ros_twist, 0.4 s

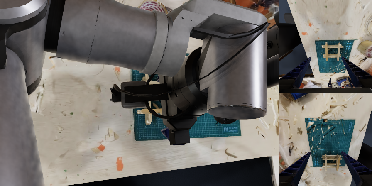R 330 -215 106, -1 -3 -100, -100 -5 1, 102. L 250 -35 134, 0 -3 -100, 100 4 0, 103. Camera 142 212 703, 21 -32 -92, -3 -94 33

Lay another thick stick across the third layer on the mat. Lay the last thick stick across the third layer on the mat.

finished: true
